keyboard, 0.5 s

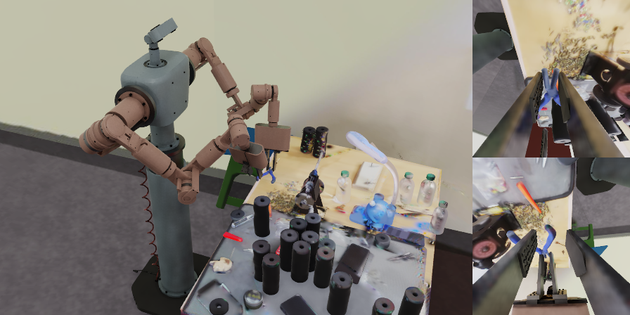R 78 1118 1519, 25 92 30, -84 6 54, 39. L 148 1147 1602, -2 96 -28, 93 -8 -35, 19. Camera 1293, 0 56 83, 100 0 0

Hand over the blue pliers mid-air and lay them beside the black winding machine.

R> a53 f78 s47 k19 q45 j2 z40 L> d78 f37 w99 i2 q1 j2 x19
